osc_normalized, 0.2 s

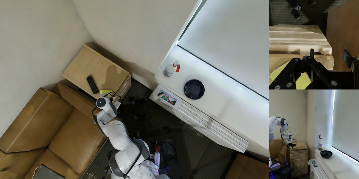R 596 239 25, -2 0 -100, -71 70 1, 62. Camera 491 28 1373, 15 -4 -99, -19 -98 1

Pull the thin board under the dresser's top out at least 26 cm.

[0.005, 0.008, -0.098, 0.000, 0.000, 0.000, -0.40]
